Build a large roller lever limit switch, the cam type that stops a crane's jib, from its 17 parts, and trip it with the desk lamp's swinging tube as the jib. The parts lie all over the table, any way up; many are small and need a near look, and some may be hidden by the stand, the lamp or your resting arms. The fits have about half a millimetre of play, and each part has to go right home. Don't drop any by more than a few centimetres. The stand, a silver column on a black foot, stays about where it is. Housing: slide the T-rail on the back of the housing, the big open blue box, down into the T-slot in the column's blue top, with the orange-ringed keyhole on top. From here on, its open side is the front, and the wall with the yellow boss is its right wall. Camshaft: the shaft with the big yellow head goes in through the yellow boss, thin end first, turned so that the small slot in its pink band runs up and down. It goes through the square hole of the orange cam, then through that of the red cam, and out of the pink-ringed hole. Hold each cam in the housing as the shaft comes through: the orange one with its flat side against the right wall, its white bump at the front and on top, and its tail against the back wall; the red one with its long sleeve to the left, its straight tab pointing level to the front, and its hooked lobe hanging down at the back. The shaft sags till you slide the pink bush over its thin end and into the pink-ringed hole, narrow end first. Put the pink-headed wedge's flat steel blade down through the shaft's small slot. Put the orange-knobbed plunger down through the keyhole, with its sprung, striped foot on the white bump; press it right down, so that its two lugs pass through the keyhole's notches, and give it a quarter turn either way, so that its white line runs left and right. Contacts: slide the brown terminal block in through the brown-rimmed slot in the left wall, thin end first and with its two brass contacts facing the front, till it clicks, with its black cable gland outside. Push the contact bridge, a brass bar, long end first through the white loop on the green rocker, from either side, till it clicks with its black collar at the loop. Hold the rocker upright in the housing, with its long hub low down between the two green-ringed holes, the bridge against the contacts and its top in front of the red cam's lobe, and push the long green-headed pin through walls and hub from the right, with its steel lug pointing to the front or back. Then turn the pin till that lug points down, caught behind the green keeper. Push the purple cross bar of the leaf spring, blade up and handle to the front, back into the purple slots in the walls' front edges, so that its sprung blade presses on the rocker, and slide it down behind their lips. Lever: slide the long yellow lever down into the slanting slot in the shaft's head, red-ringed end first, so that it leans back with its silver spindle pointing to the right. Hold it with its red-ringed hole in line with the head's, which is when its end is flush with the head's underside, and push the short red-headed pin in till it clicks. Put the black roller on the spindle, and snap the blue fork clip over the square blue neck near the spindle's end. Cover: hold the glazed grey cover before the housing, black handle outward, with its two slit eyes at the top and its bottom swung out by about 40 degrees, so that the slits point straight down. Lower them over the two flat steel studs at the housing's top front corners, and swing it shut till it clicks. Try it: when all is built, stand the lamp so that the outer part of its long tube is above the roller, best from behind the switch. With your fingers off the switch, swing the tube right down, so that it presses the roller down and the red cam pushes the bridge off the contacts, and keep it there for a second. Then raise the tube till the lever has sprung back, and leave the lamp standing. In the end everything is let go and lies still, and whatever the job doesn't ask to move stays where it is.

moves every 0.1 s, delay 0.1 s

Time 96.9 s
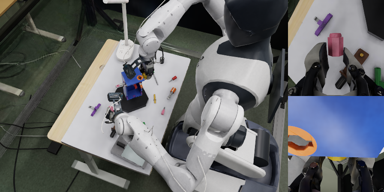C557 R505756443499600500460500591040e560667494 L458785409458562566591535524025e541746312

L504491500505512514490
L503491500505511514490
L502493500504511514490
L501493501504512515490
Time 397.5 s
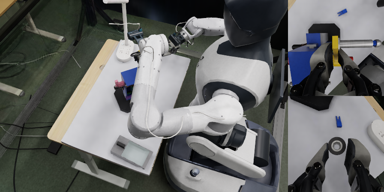C557 R526777500421536451440469574028e653744518 L497734453479585548592501539007e501688345

R496470480501492518490
R495470480501492518490e497497505
R495470480501492518490e494494509
R497473479502491517490
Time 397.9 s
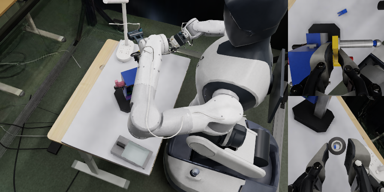C557 R524766493419518444442454568028e653745518 L497734453479585548592501539007e501688345

R496473479501491517490
R495471481501491517490
R495472481502492517490
R495471481502492518490
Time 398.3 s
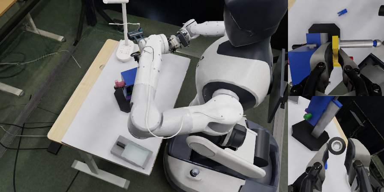C557 R522753484426498433449437558028e648746520 L497734453479585548592501539007e501688345

R496471480502492518490
R495471481502492518490
R495470481501491518490
R495470481501491518490
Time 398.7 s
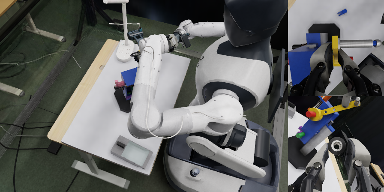C557 R521742476437482425461423551028e640750521 L497734453479585548592501539007e501688345

R495470481501492518490
R495470481501492518490
R495470481502492518490
R495470481502492518490
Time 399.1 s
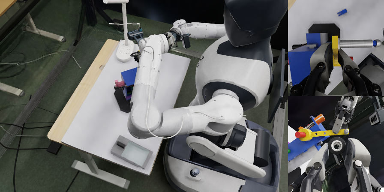C557 R520732469450471418474415546028e631755521 L497734453479585548592501539007e501688345

R493481487501495511490
R492493494500498504490
R492500497
R495500498
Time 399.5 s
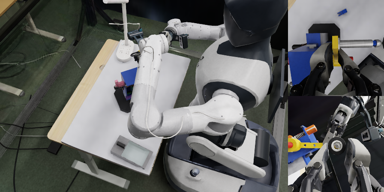C557 R517725465459466415483412544028e622758520 L497734453479585548592501539007e501688345

R497500499
hold
hold
hold
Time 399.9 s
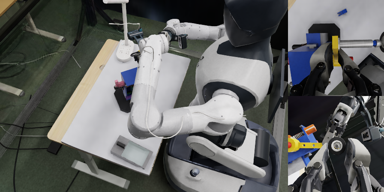C557 R517725464459466415483412544028e621759520 L497734453479585548592501539007e501688345

hold
hold
hold
R500500499499499501490
R499500498499498501490
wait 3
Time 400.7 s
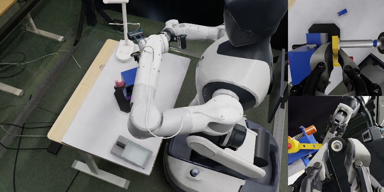C557 R516725464461465415482412544028e619759520 L497734453479585548592501539007e501688345

hold
R499500500
R498500500
R497500499
R498499499500499501490
R498499499
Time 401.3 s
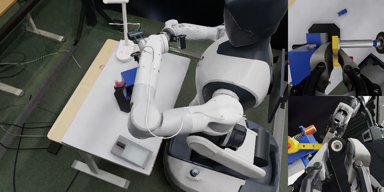C557 R515725464461465415483412544028e618760520 L497734453479585548592501539007e501688345

R497500499
R497500499
R497500499
R497500499
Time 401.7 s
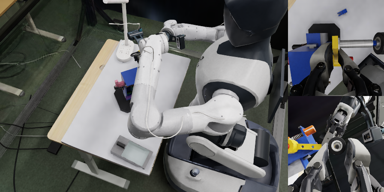C557 R514725463462465414483412544028e617760519 L497734453479585548592501539007e501688345

R497500499
hold
hold
hold
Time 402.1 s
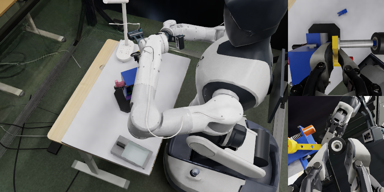C557 R514725463462465414483412544028e616760519 L497734453479585548592501539007e501688345

hold
R496501498500500500507
R493500497
R491500496499499501500
R491500497
R491500497
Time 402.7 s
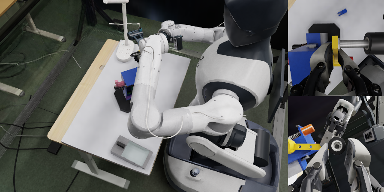C557 R511725462463464414483412544028e613761518 L497734453479585548592501539007e501688345

R492500496
R491500496
R491500496
R491500496
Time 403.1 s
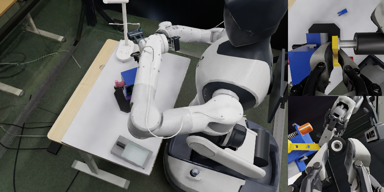C557 R507725460463464414483412544028e609762517 L497734453479585548592501539007e501688345

R492500497
R494500498
R496500498
R497500499
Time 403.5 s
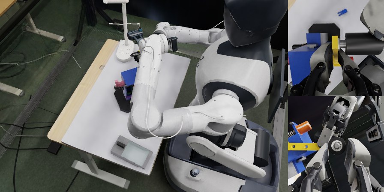C557 R505725459463464414483412544028e606762516 L497734453479585548592501539007e501688345

R497500499
R497500499
R497500499
R497500499
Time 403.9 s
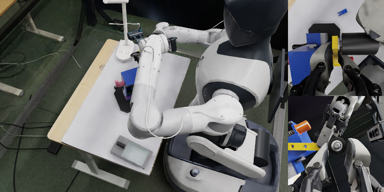C557 R504725459463464414483412544028e605763516 L497734453479585548592501539007e501688345

R497500499
R497500499
R498500499
hold
